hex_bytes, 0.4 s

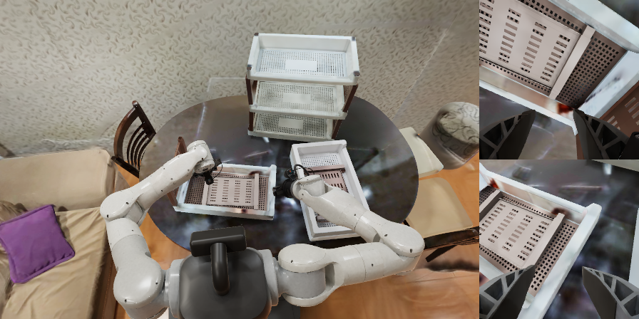R 152 1089 590, -37 79 49, 89 14 44, 49. L -172 1057 661, -7 95 31, -93 6 -37, 40. Camera 1256, -2 82 57, 100 2 0

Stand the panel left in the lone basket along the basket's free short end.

6D3BFE6725256ACA3260692A8DDAFA8C68AEC7F7FB
